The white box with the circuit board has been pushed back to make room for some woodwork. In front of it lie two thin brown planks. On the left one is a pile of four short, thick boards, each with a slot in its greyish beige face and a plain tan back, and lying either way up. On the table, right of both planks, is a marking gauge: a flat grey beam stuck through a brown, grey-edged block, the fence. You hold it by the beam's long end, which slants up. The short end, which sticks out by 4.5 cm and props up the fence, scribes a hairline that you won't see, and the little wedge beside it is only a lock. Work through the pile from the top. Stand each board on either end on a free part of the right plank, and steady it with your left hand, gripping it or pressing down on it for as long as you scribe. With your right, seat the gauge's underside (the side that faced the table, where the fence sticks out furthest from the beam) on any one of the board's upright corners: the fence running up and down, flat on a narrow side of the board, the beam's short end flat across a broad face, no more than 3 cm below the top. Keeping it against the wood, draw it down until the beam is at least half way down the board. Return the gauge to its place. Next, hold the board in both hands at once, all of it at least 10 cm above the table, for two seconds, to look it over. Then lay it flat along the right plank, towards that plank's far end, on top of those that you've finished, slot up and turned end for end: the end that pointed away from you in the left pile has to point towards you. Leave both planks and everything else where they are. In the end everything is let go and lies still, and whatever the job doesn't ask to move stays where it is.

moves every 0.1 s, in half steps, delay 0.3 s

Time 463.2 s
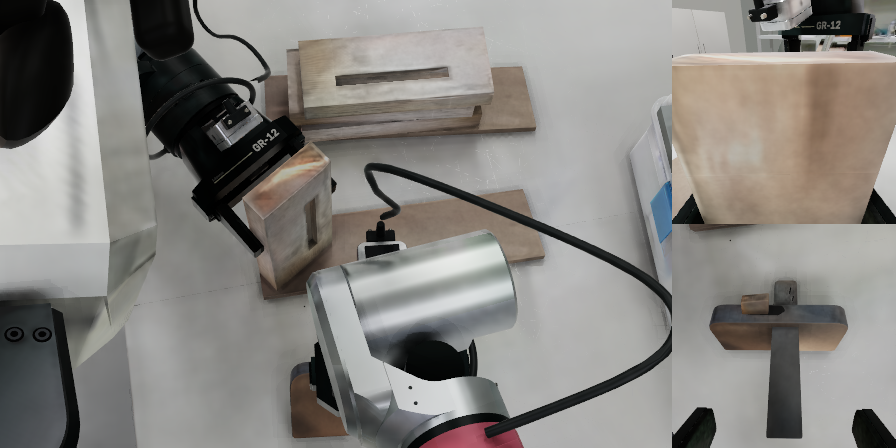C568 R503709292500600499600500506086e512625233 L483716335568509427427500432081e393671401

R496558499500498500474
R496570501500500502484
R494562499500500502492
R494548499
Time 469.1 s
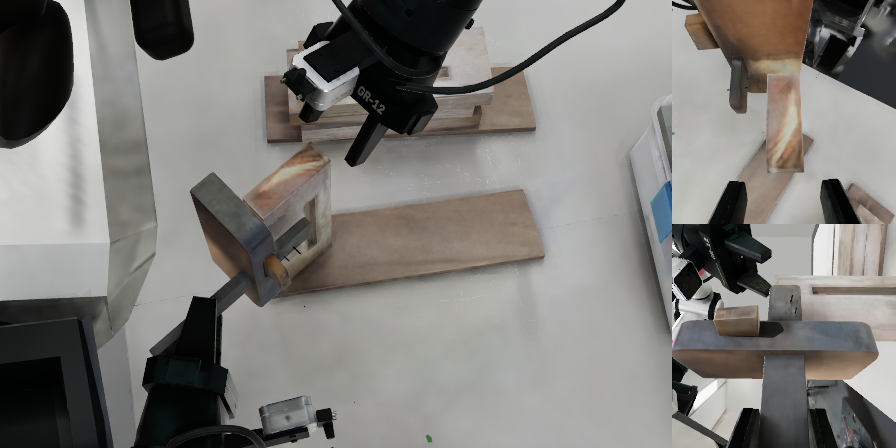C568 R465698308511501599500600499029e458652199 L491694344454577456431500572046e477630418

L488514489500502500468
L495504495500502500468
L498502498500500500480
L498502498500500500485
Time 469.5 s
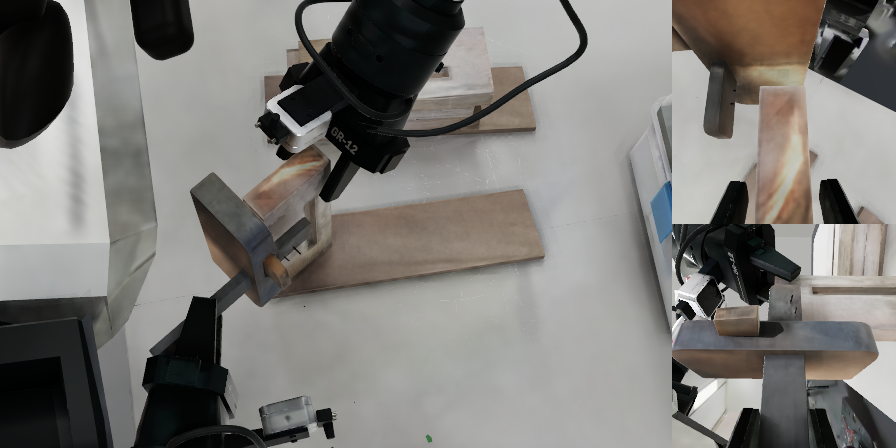C568 R465698308511501599500600499029e458652199 L486701340454577456431500572039e477633416

L498502498500500500485
L498502498500500500485
R498498512
R495498524500500502490
R494496529
R494498529502500502490 L498504498
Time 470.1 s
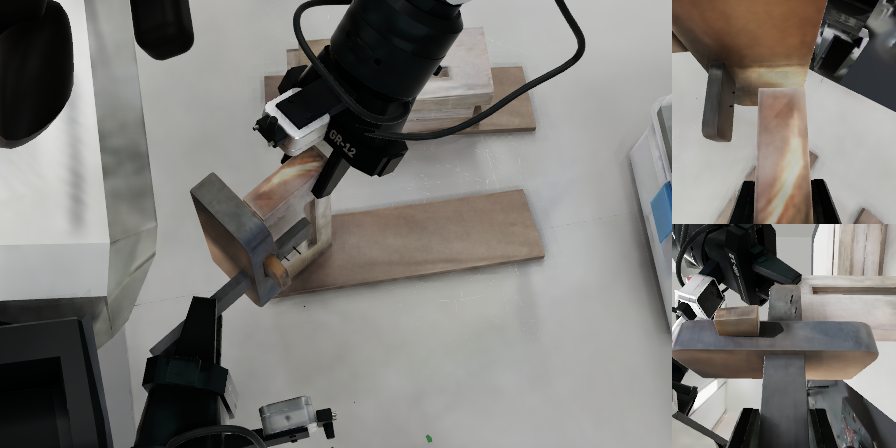C568 R465698308511502599500600498029e458652199 L486702339453577456431500572028e478633416

R499498524 L498504498
R505498517 L498504500
R504500509 L498504500
L498504498
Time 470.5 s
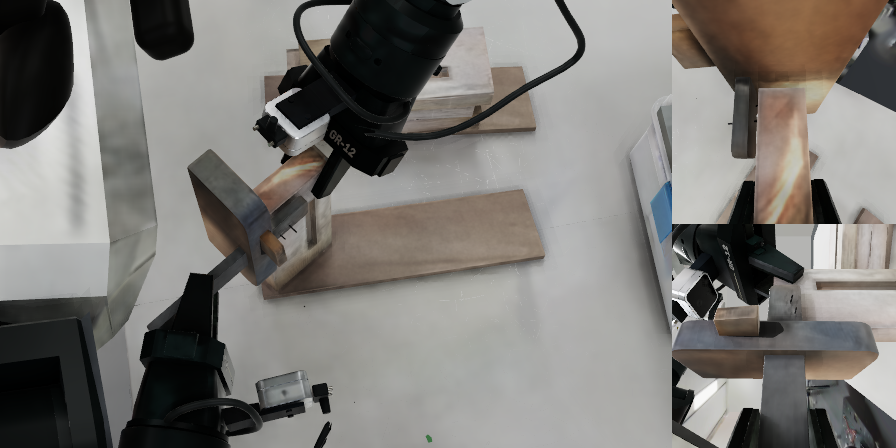C568 R464697313511502599499600499029e457655200 L486702339453577456431500572028e478633416

L498504498
L498504498
L498504498
L498504498
L498504498
L498504498
R500510502 L498504498
R500520502 L498504498
R500526502 L498504498
R502530500 L498504498
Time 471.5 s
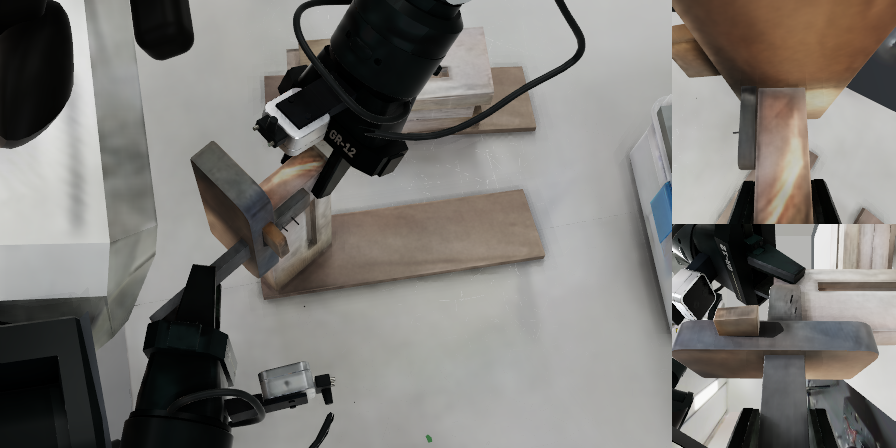C568 R464697314510501599499600499029e457657201 L486702339454577456431500572028e478633416

R503528505497500504490 L498504498
R505528507 L498504498
R504532503 L496504497
R504538499 L498504498
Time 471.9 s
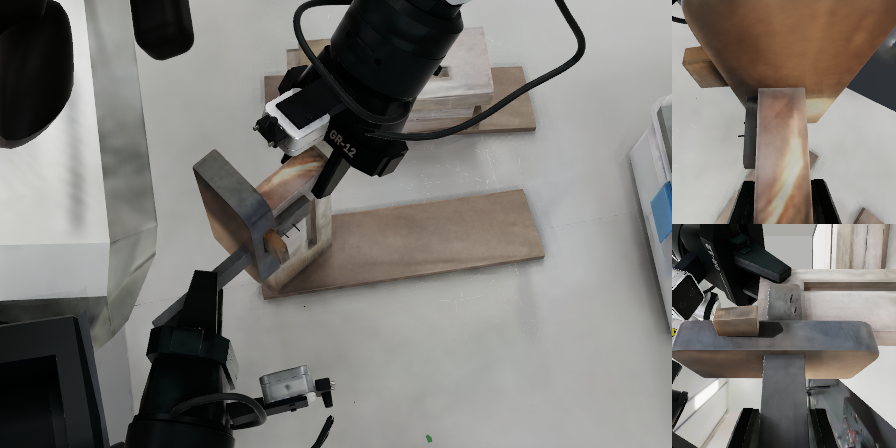C568 R464701315510501599499600499029e457659203 L486702339454577456431500572028e478633416

R504544501e497522516 L498504498
R502538502 L498504498
R503528505 L498504498
R504532503 L498504498
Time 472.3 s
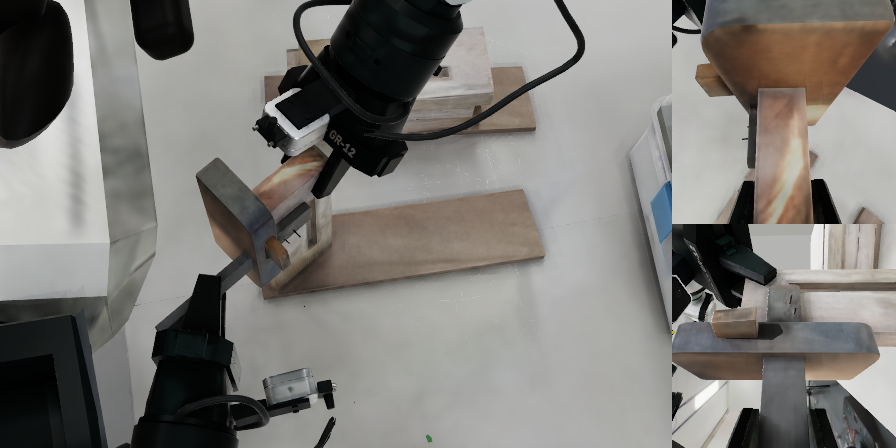C568 R464706315510501599499600499029e457662204 L486702339454577456431500573028e478633416

R504532503 L498504498
R502534500 L498504498
R500520500 L498504498
R500520500 L498504498
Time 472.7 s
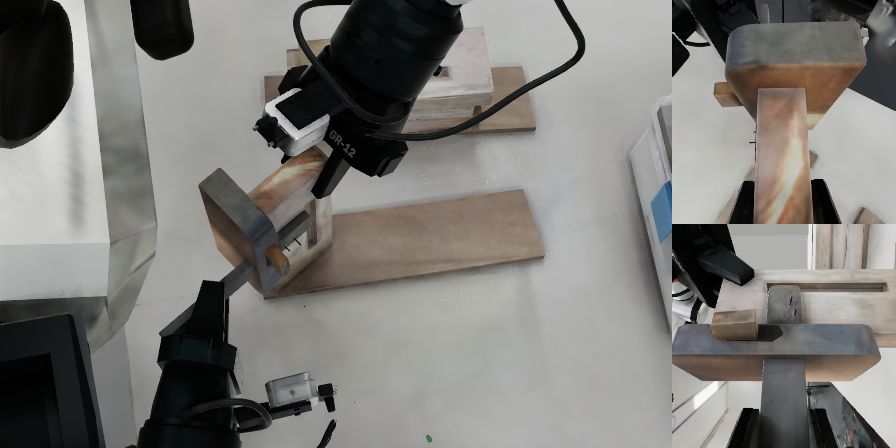C568 R465711315510501599499600499029e457665207 L486702339454577456431500573028e478633416

R502520502 L498504498
R502520502 L498504498
R502520500 L498504500
R502522500 L498504498
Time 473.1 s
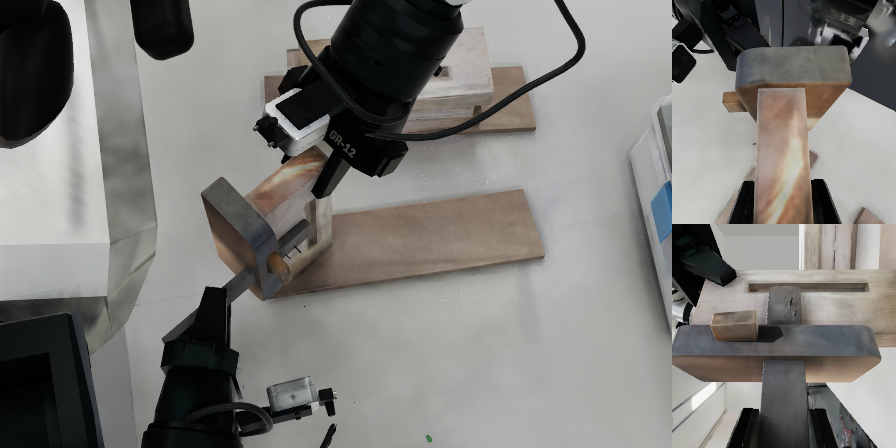C568 R465715315510501599499600499029e457667209 L486702339454577456431500573028e478633416

R502522502 L498504498
R503516505 L496504497
R504516503 L498504498
R504518503 L498504500
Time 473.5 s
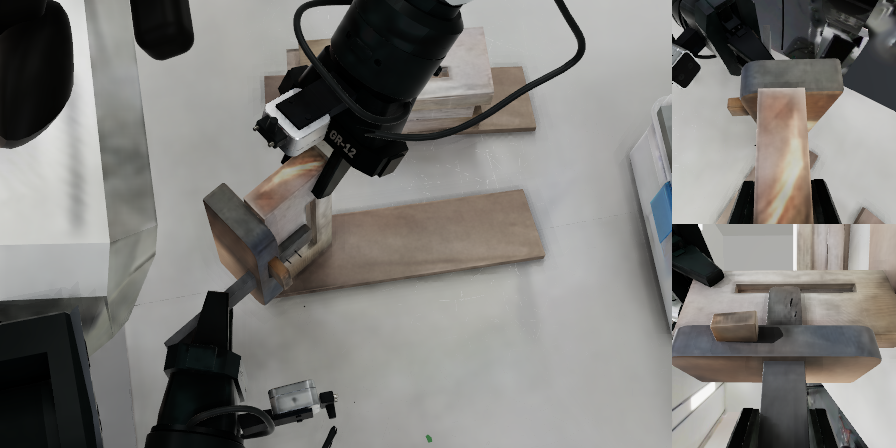C568 R465718315510501599499600499029e457669210 L486702339454577456431500573028e478633416

R504518503 L498504498
R504518503 L498504498
R502516500 L498504498
R502516500 L498504498
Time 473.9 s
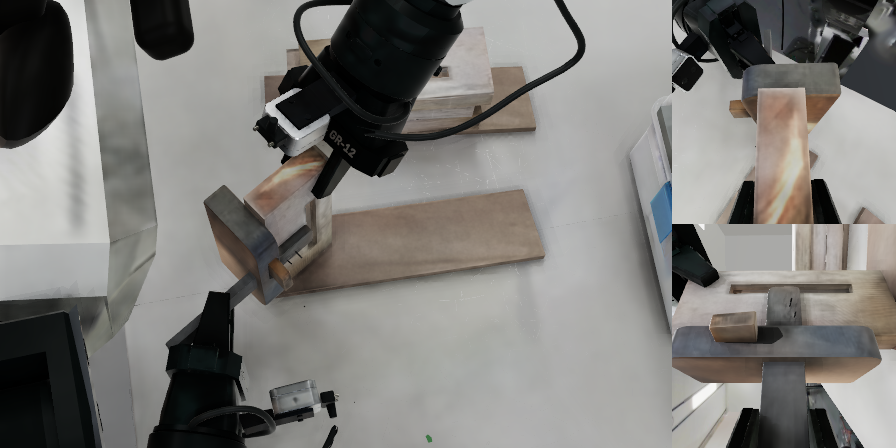C568 R465719316510501599499600499029e457670211 L486702339454577456431500573028e478633416

R502512500 L498504498
R502512500 L498504498
R502512500 L498504498
R504514503 L498504498
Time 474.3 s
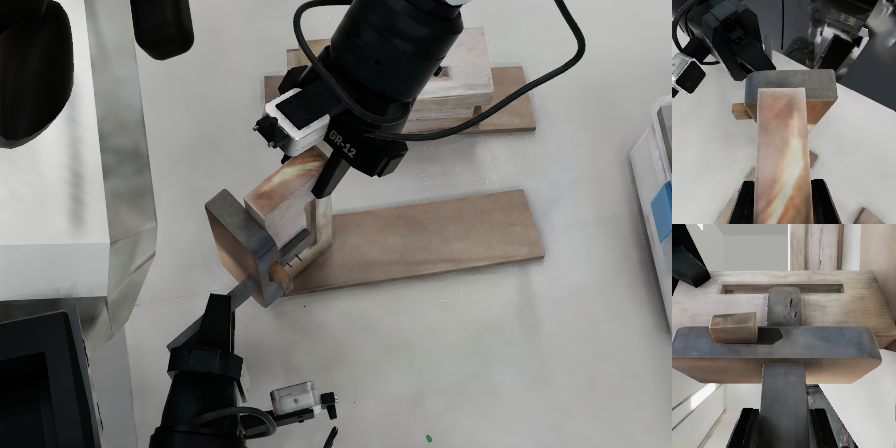C568 R465721316510501599499600499029e457671212 L486702339454577456431500573028e478633416

R504514503 L498504498
R504514503 L498504498
R502514500 L498504498
R502514500 L498504498
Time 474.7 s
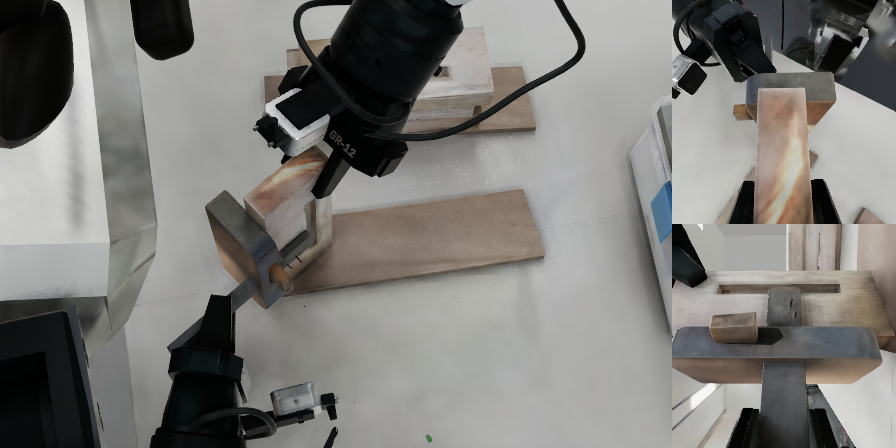C568 R465722316510501599499600499029e457672213 L486702339453577456431500573028e478633416

R502514500 L498504498
R504512503 L498504498
R504510503 L498504498
R504508501 L498504498
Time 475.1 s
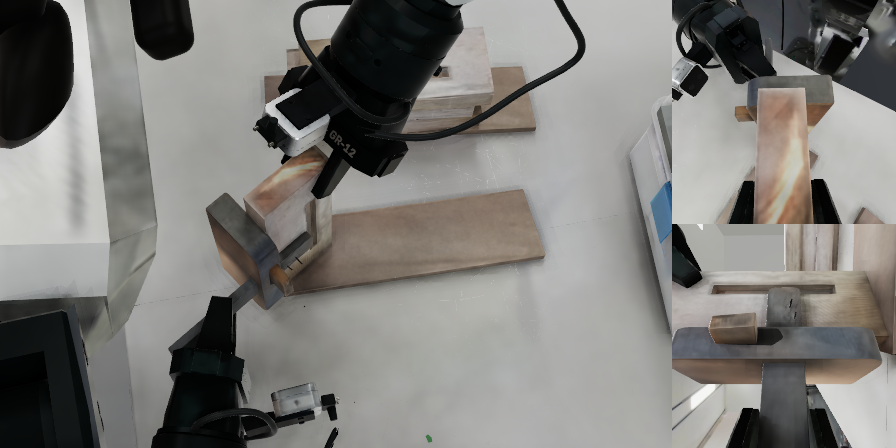C568 R465723316510501599499600499029e457672213 L486702339453577456431500573028e478633416

R502508500 L498504498
R502508500 L498504498
R504508501 L498504500
R504508501 L498504498
R504508501 L498504498
R504506501 L498504498
R504506503 L498504498
R504508503 L498504500
R504508501 L498504498
R504506501 L498504498
R506500489 L498504498
R511496476 L498504498
R520482449498500500490 L498504500
R522468431498498498490 L498504500
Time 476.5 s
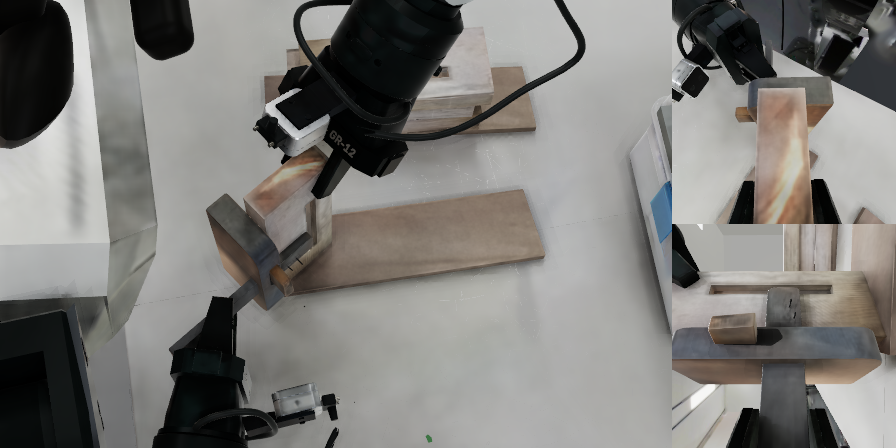C568 R465724316510501600499600499029e458672213 L486702339453577456431500573028e478633416

R525472436489490492490 L498504498
R522476449481482484490 L498504498
R526474460472472474490 L498504500
R528476463467466469490 L498504500
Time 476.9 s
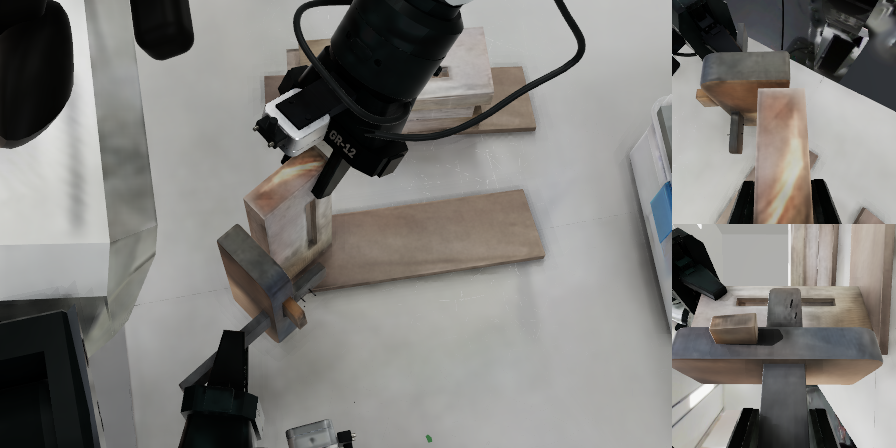C568 R469719305508504600500600496029e461663207 L486702339453577456431500573028e478633416

R532474461466462465490 L498486500
R532474459464460464490 L498470500e501474504
R534476464463460462490 L497450518
R535478468463462462490 L494440540
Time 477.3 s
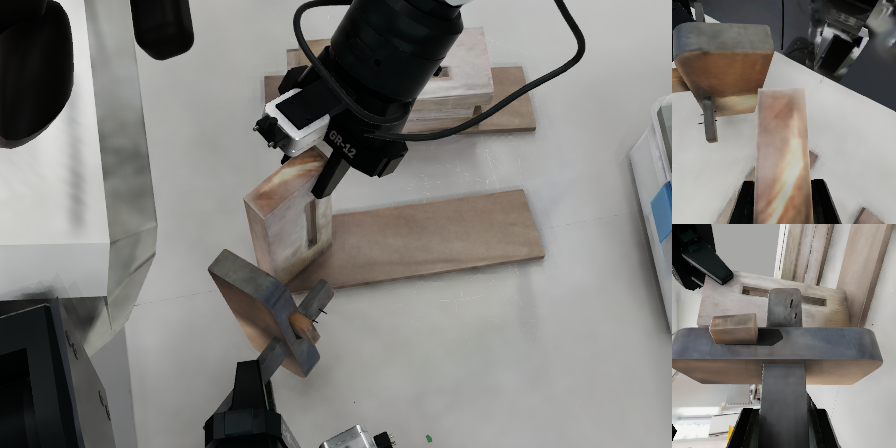C568 R474714296489524596522595479029e473646201 L486701339453577456431500573028e477633416

R537486479465462463490 L494454544
R540492485465462463490 L497470536
R542498496465460463490 L496486520
R544504504465460461490 L499494506
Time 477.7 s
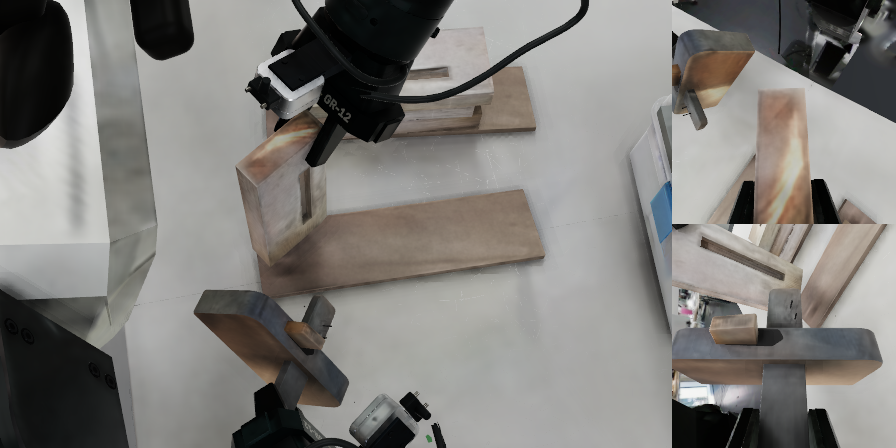C568 R480710289473554580553577465029e484627201 L485693344453577456431500572028e475627420

R544508515465458461490 L498496500
R543512519465458463490e557510552 Le505486497
R543512521466458463490e556522556 Le505484497
R541512522468462465490
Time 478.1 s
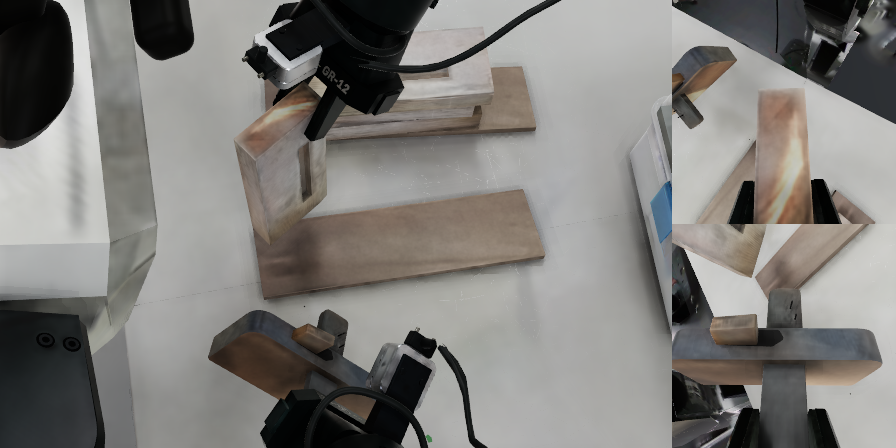C568 R488711287472580553580550467029e493619208 L484690348454577456431500572028e472624423

R538512524468462465490
R538512524468462465490
R531522518473468472490
R524530515479476480490
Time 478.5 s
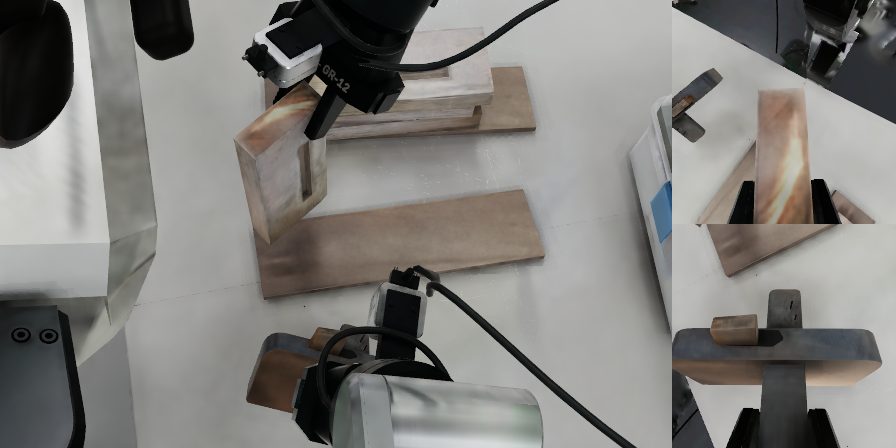C568 R497714290485596521597519484029e505621221 L485690348454577456431500572028e473622422

R513540507488488489490e512542535
R505548505496494497490e501548515
R498546502 Le505488497
R496538501 Le505486497
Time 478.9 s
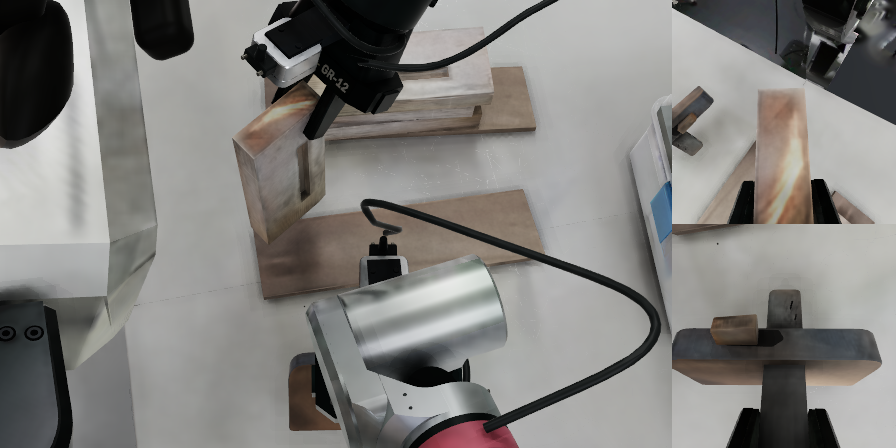C568 R504719293501600502600499503029e514625236 L484690348453577456431500572028e473622422

R498522500500500500525
R498508500500502500525
R496504501500502502518
R498502502
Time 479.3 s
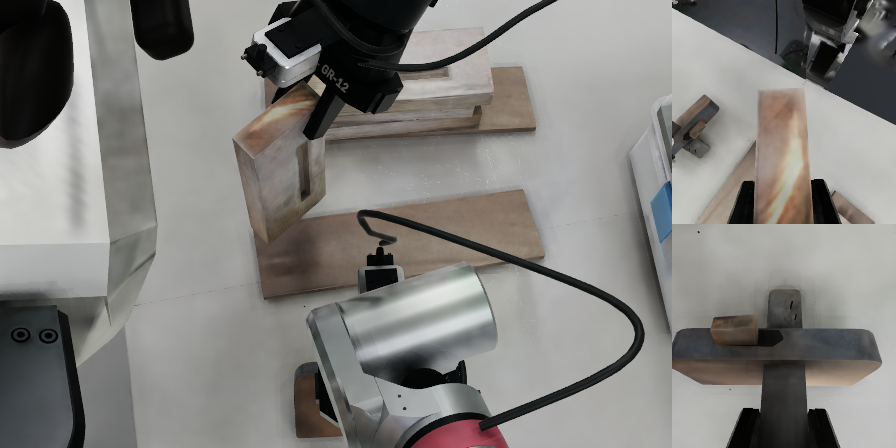C568 R504727293502600501600498505032e514632238 L484690348453577456431500572028e473621422

hold
hold
hold
hold
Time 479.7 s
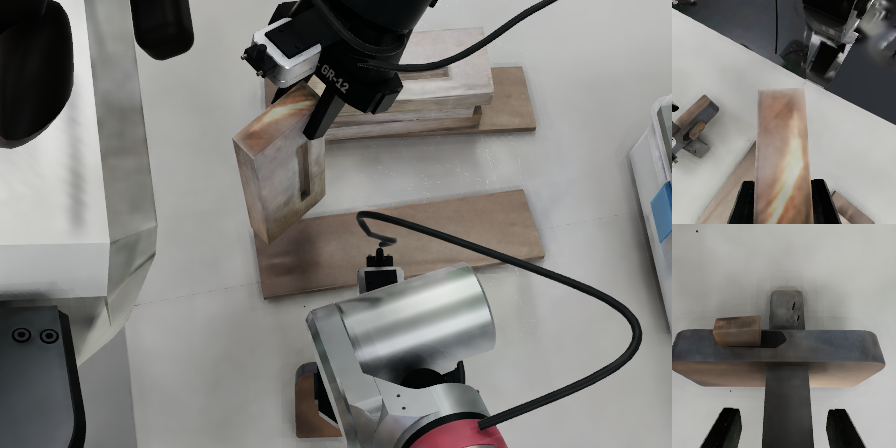C568 R504727293502600501600498504053e514632238 L484690348453577456431500572028e473621422

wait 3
R500486500500500500533
R500470500500500500533
R502438498500498498519
R502416498
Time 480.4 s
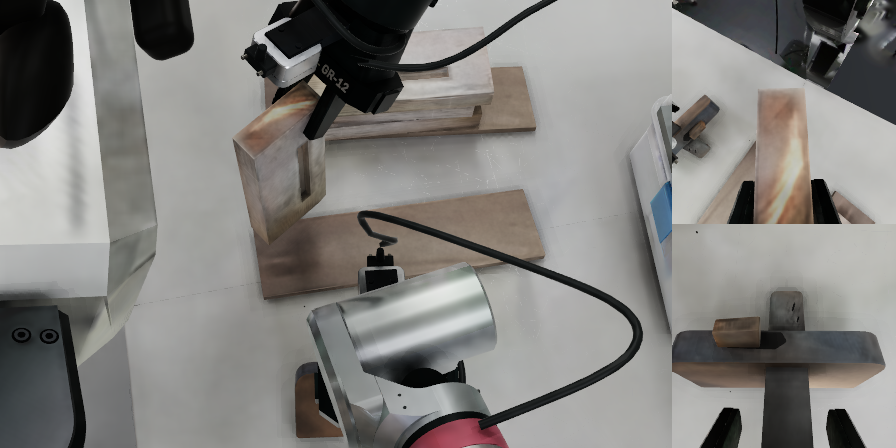C568 R504727293501600501600499504060e514632238 L484690348454577456431500572028e473620422

R506426503500484498500
R506444503500472498500e496472487
R504464503500456500500e496484489 L502502500495502495490
R503476505502444500500 L502502502490504490490
